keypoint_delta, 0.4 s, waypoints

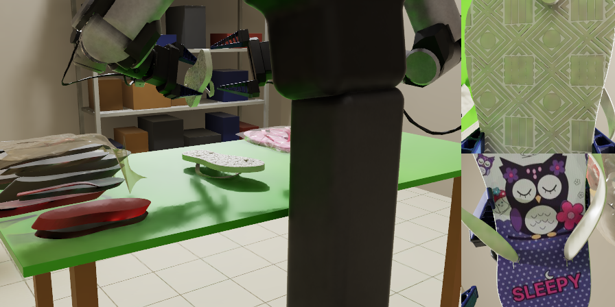R -31 75 1213, -99 14 -8, 16 86 -48, 103. L -79 108 1265, 75 34 57, 5 -89 46, 72. Camera 347, 0 23 97, 100 0 0

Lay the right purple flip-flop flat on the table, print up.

R471503499500500499501500500 L500500500499517491501482509
